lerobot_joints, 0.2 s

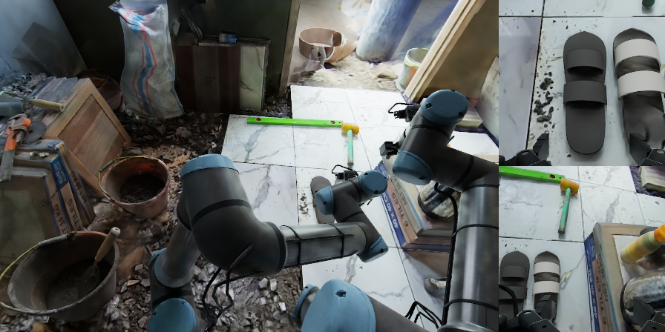R joints 62 -106 104 -118 -94 -208, 489 -389 414, 40 -30 -87, -8 -95 29, 88. L joints 24 -66 94 -125 -72 114, 459 -248 140, 33 2 -94, 1 -100 -2, 87. Camera -75 74 968, 65 3 -76, 8 -100 3
{"right_j1.pos": 62.2, "right_j2.pos": -106.1, "right_j3.pos": 104.4, "right_j4.pos": -117.8, "right_j5.pos": -94.2, "right_j6.pos": -208.2, "right_grip.pos": 100, "left_j1.pos": 23.7, "left_j2.pos": -66.1, "left_j3.pos": 94.0, "left_j4.pos": -124.7, "left_j5.pos": -71.6, "left_j6.pos": 114.2, "left_grip.pos": 99}

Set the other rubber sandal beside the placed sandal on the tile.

{"right_j1.pos": 62.2, "right_j2.pos": -106.1, "right_j3.pos": 104.4, "right_j4.pos": -117.8, "right_j5.pos": -94.2, "right_j6.pos": -208.2, "right_grip.pos": 100, "left_j1.pos": 23.6, "left_j2.pos": -66.2, "left_j3.pos": 94.0, "left_j4.pos": -124.7, "left_j5.pos": -71.6, "left_j6.pos": 114.1, "left_grip.pos": 100}
